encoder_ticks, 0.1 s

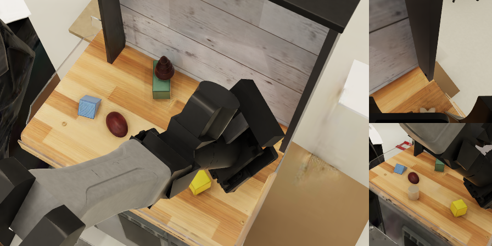R joints -12 99 50 6 18 15, 396 -124 26, 62 -44 -65, -58 -82 1, 49. Camera 82 -197 841, 36 21 -91, 50 -87 0
1915,3174,2614,2120,2253,2224,49

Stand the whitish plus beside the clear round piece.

1914,3197,2615,2140,2249,2227,50
